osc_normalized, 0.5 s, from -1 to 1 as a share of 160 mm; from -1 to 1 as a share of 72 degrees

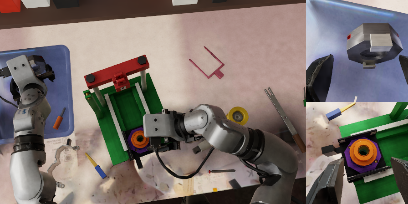R 254 16 93, 1 68 -73, 100 -1 1, 56. L 460 313 41, 75 25 -61, 32 -95 0, 79. Camera 107 22 899, 27 -3 -96, -9 -100 0

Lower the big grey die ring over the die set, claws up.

[0.000, 0.000, 0.000, 0.000, 0.000, 0.000, -0.44, 0.051, -0.008, -0.019, 0.000, -0.006, -0.004, -0.99]
